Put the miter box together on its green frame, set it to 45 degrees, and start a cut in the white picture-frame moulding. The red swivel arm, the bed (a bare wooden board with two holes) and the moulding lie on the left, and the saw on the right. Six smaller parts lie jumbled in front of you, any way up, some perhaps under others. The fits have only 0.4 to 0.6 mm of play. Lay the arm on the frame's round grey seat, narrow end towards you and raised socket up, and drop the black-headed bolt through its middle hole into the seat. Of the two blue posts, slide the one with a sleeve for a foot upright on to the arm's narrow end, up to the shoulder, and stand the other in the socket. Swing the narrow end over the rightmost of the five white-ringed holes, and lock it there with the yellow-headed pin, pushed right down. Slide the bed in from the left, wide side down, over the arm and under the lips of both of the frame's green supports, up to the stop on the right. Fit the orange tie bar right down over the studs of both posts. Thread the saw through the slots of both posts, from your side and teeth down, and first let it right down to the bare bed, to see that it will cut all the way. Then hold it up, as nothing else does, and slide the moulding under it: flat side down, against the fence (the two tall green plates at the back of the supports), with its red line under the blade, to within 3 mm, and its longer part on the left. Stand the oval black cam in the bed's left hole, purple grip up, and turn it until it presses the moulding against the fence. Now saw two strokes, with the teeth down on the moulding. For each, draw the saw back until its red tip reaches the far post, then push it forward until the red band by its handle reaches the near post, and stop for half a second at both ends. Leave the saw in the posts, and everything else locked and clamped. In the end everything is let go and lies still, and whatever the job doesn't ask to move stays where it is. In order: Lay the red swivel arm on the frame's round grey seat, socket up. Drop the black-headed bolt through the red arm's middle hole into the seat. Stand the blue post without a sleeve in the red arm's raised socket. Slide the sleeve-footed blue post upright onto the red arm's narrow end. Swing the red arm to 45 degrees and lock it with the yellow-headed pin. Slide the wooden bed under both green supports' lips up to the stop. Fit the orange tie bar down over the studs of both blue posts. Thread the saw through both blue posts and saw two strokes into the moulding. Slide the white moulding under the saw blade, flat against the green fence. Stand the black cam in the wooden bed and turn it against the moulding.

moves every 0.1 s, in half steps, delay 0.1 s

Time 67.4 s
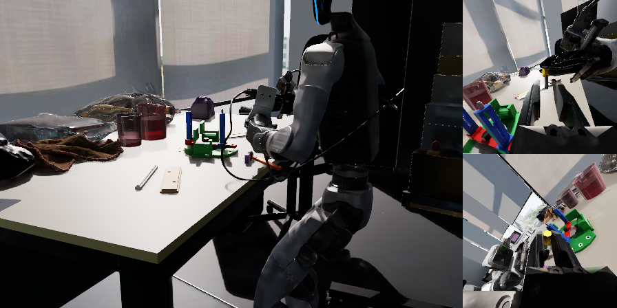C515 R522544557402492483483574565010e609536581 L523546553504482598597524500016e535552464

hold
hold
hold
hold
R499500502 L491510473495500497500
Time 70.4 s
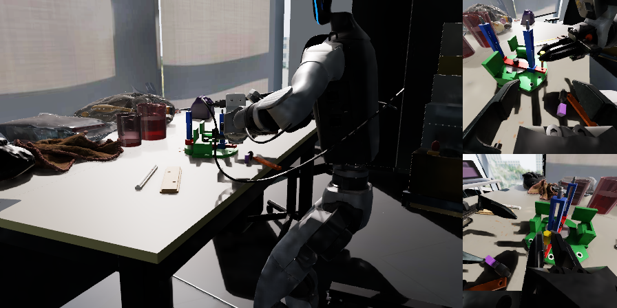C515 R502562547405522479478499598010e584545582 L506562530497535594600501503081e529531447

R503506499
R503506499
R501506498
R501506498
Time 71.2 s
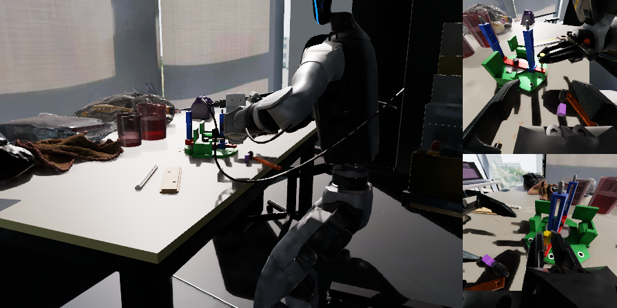C515 R502564547405521479478500598010e584545582 L506562530497535594600501503081e529531447

R502508501
R504508502
R504508502
R504508502
R501508503
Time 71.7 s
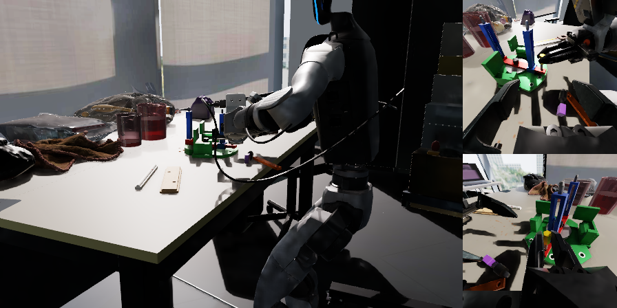C515 R502564546405521478478500597010e584546581 L506562530497535594600501503081e529531447

R501506503
hold
hold
hold
R503500513500494500490
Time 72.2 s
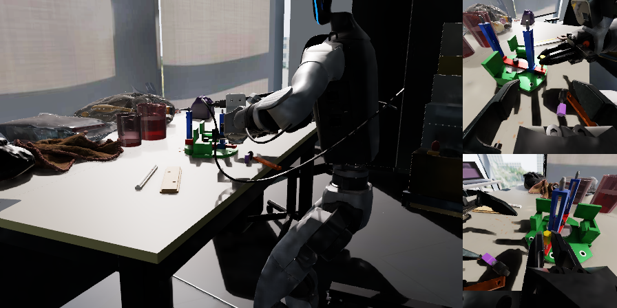C515 R502565547405522478477500597010e585545582 L506562530497535594600501503081e529531447

R505500525500488500490
R504498533497484501490
R500490531496480503490
R496490534496478503490
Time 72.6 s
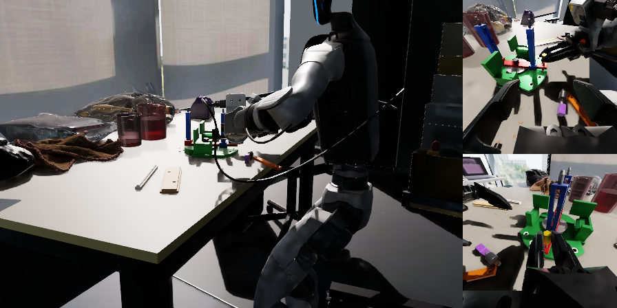C515 R503566553408523469467498594010e586541585 L506562530497535594600501503081e529531447

R495490536496478503490
R491492536496480503490
R488494537496480503490
R486500538497480501490
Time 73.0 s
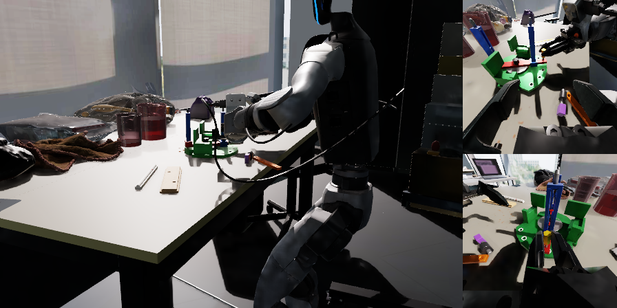C515 R503566557413523457456499590010e585539587 L506562530497535594600501503081e529531447

R481502542498480504490
R481500533498486504490
R485498526498490504490
R489498517
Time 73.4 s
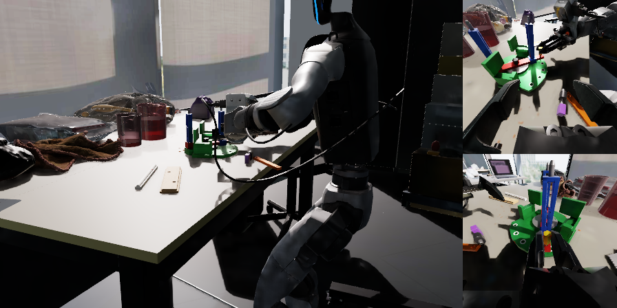C515 R500567562418522447445499584010e582539587 L506562530497535594600501503081e529531447

R491502513
R492502512498500499490
R492502512498498499490
R492504512
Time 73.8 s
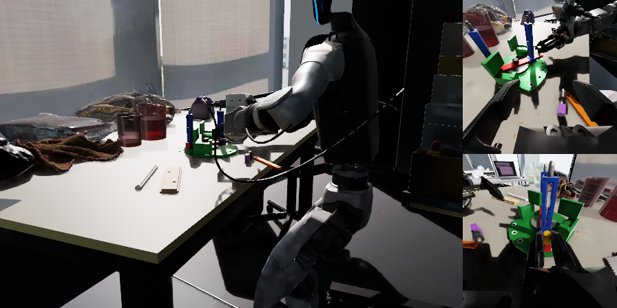C515 R499567563420521444443499582010e580539587 L506562530497535594600501503081e529531447

R492504512
R493504510499500497490
R495500506
R496498504
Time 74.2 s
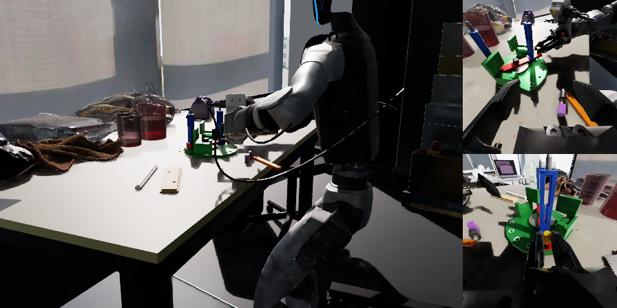C515 R499569564420522444443500582010e579540586 L506562530497535594600501503081e529531447

R496500503499504502490
R496496503
R497496501
R497496501
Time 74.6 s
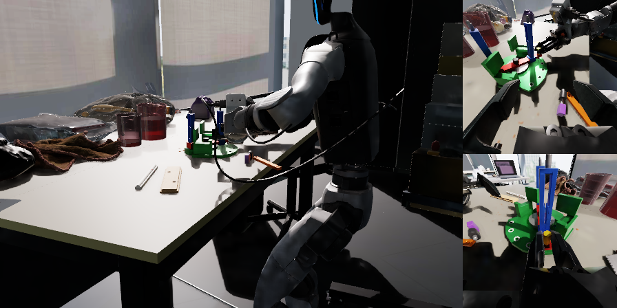C515 R499569564419522445444500583010e579540586 L506562530497535594600501503082e529531447

R497496501
R497496501
R497496501
R499496502
R497496501
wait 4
R499498502500500500514 L462506465480498499500
R499498502500500500510 L422510432459498497500
R499498502500500500507 L397512401445494495500
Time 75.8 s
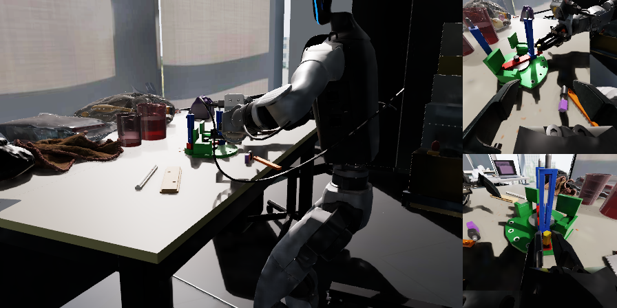C515 R499569564419522445443500582020e579540586 L501563524498545589600502502081e527527447

L398512391443492494500
R523494516 L407514377440492495493
R546488530 L411514370437492495493
R560472519498502504500 L421520358433492495492
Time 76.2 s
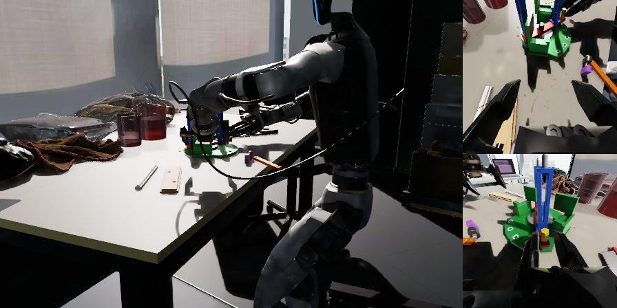C515 R504569568419524446445500583020e584537588 L483565504499575566600500502074e521517449

R560460501496502507500 L428520350430490496500
R553450471496508509500 L439520344432490497500
R547442450495514511500 L449518343434490498500
R531440417493520514531 L465524355440492499500
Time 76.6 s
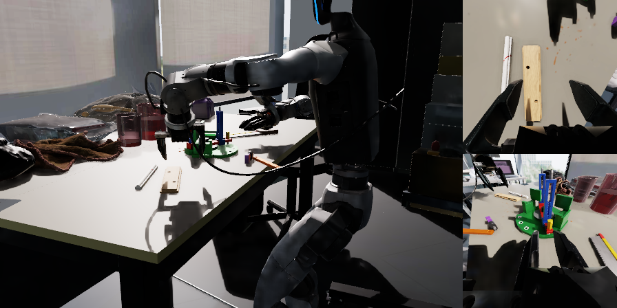C515 R514562564414520452451500587027e593534589 L473568479498595532600500505072e518515452

R515442398492526516531 L474530368445492499500
R484462394495532515540 L484520416466494501500
R466482398494534513531 L490506457484496501500
R437510421497532510519 L493496483495496502500
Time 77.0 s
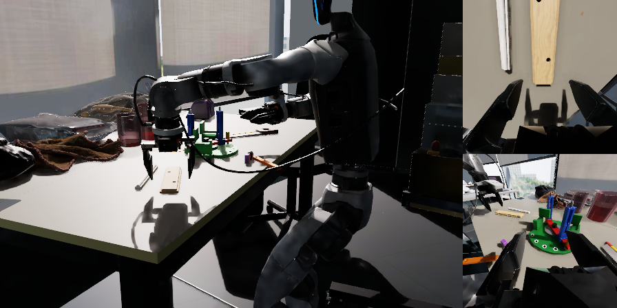C515 R509554547405509470470502595078e592540584 L471572467499599514600500505072e517516453

R420530442500530509505 L495494488
R445534470504518502500 L495494493
R481528488505508498500 L495492493
R504512497e507508490 L495494493
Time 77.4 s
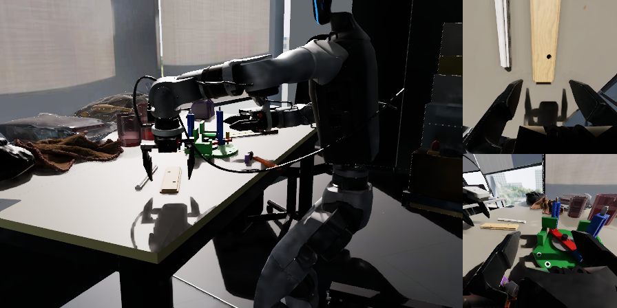C515 R500558542402507481481502598081e584550577 L471572467499599514600500506072e516516453

R504504491 L496494494
R504500491 L496496494
R503496490 L496498498
R503498490 L498498499
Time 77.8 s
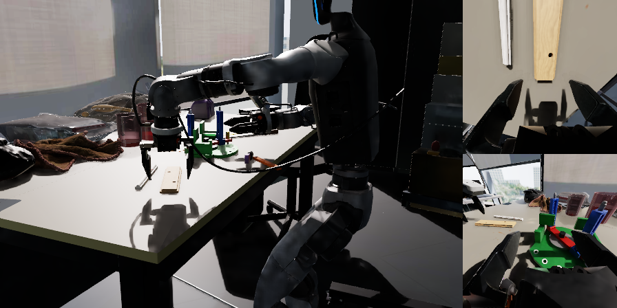C515 R501559543402507482481500598081e585550576 L471571466498599513600501507072e517515453

R504498493
R503500495
hold
hold
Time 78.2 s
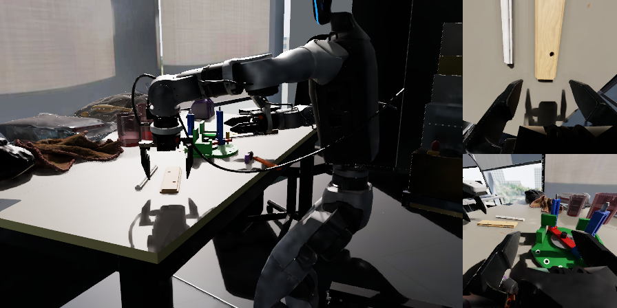C515 R501559542402507481481500598081e585551576 L470571466498599513600501508072e516515453

hold
hold
L502516501500502500487
L501530503500504500487
L500538504500504500493
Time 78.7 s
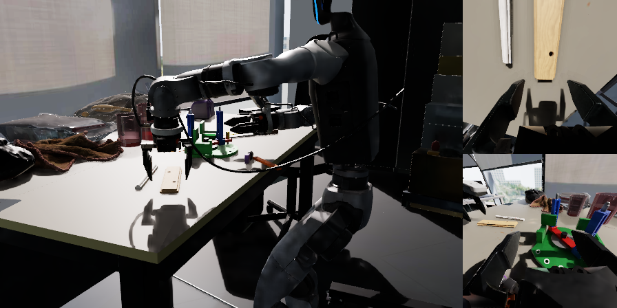C515 R501559542402507481481500598081e585551576 L471574466498599514600501506059e516517453

L499536502
L499526497
L500518500
L500510500500500500460
